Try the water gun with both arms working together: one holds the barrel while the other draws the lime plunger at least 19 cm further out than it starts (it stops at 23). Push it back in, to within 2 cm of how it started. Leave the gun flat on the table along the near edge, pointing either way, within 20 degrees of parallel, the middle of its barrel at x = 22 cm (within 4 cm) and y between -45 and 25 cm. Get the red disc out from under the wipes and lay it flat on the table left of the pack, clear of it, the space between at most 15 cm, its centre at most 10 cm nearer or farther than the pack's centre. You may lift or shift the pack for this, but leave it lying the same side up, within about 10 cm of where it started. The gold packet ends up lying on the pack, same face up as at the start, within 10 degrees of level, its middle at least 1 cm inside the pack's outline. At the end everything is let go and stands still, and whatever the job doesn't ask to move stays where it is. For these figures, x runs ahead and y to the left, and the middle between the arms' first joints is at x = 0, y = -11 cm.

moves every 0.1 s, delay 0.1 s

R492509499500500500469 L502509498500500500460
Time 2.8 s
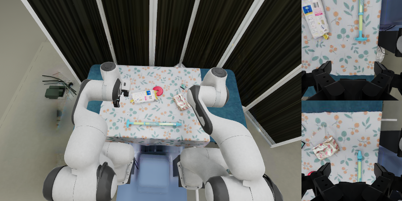C562 R581726362498600502495502400085e577643243 L456726367498600500495499400085e452642249

R484517497500500500469 L504517497499500500460
R470534495500500499473 L508533495499500500463
R462543494500500499482 L510542494499499499473
R457549494500500500492 L511548492499499499483
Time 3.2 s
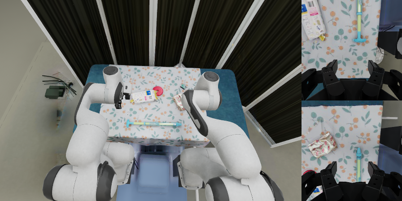C562 R570738360499600501495501400054e577642245 L458738364498600497496497400051e452641251

R456549494 L511548492499500500493
R457548494500499500500 L511547493
R456549494 L512548493499499499500
R455549494 L511549493
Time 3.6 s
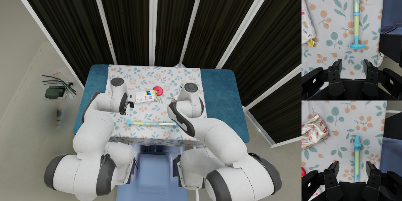C562 R552758358499600501497501400054e576638257 L463758360499600495496495400044e452638260

R455549494500500499500 L511548493499499499500
R457547494 L512546493
R458545495 L511545493499500500500
R467537497 L509537495
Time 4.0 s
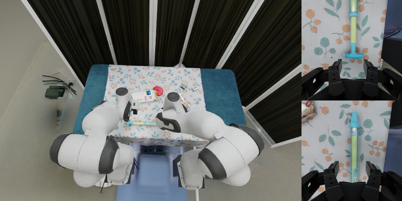C562 R533778355500600501497500400054e570635278 L467778356499600493497493400044e454635276

R473531497 L507530497499499499500
R484518500 L505518499
R489512500 L503512499
R496504500 L502505500
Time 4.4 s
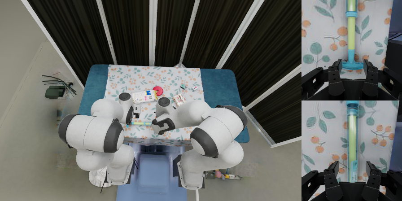C562 R525787354500600501497501400054e566637293 L468787355500600492497492400044e456635288

R499502500
hold
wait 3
R500510500 L500509500
R500519500499499500500 L501519500
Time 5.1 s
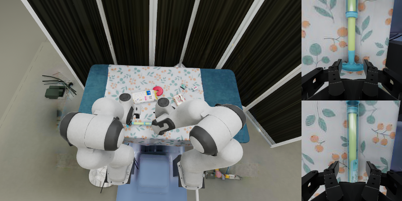C562 R525788354500600501497501400054e566637296 L469788355500600493497493400044e456635292

R500528500 L501528500
R500528503 L501528501
R499520502 L500520502
R499513500 L499513502
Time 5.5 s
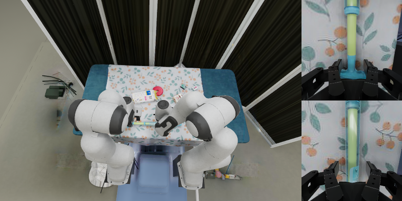C562 R525800354499600499498499400054e565641308 L469799354500600492497492400044e458637306

R499504502501500499460 L499505502500500501460
R500502502501500499460 L499502501499500501460
R500501501500500500460 L500500501500500500460
R500501500500500500460 L499500501500500500470
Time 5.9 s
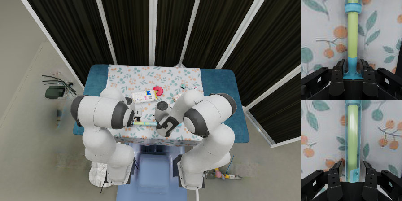C562 R525801354500600500498500400035e564643311 L469800355499600492498492400026e458639310

R500501500500500500469 L499500501500500500479
R500501500500500500472 L499501500500500500485
R500501500500500500472 L499501500499500500485
R500490500500500500472 L499490500499500500485
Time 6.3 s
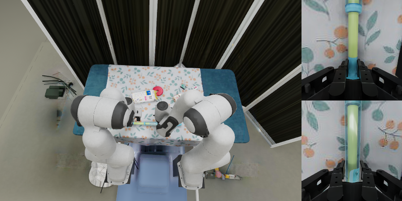C562 R525801354500600500498500400027e564642309 L469800355500600493498493400016e458638307

R500479500 L499479500
R501471500 L488471500
R501472498 L477473498
R501487498 L454487497
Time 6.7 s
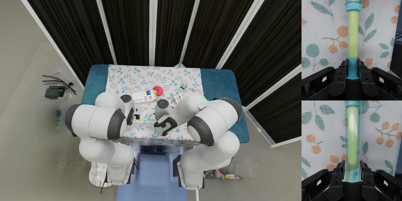C562 R525791354500600501498501400027e566639302 L465791355500600492498492400016e456636298

R501496499 L442496499
R501502499 L434502499
L436501500
L439500501
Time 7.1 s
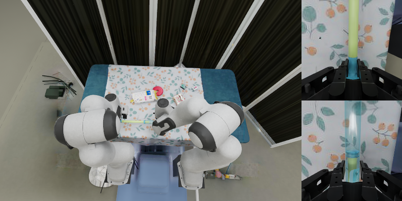C562 R525790354500600500498500400027e566638298 L440790355500600492498492400016e450635294

L441500500
L453500500
L462500500
L476500501
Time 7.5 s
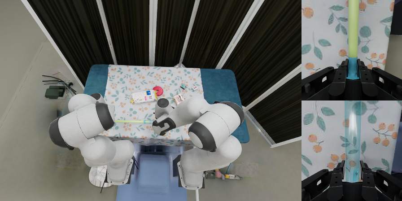C562 R525790354500600501498501400027e566638298 L420790356500600492498492400016e446636297

L483500500
L492500500
L497500500
L498499501
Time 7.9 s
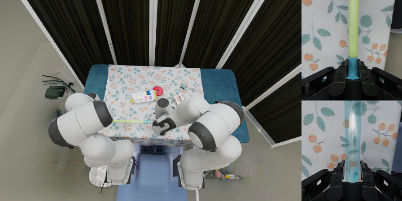C562 R525790354500600500498500400027e566638298 L417790356500600492498492400016e445636298

L498499501
L498499501
L498499501
L498499500
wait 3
